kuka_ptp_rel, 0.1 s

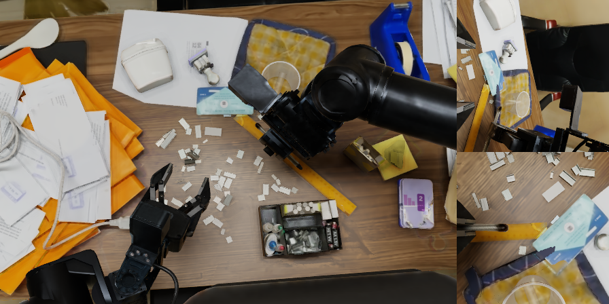R joints -52 -27 79 -88 -103 65 -49, 361 -64 80, 11 7 -99, 67 -74 2, 7. L joints -4 61 -73 -126 36 -6 44, 287 103 158, 83 -39 -41, -43 -90 0, 59. Camera 167 39 911, 21 -1 -98, -6 -100 0

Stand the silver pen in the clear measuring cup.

R: PTP_REL {A1 1.36, A2 -2.63, A3 -0.94, A4 -3.96, A5 2.57, A6 -3.51, A7 -0.33}
R: GRIP(0.0)
L: GRIP(59.7)
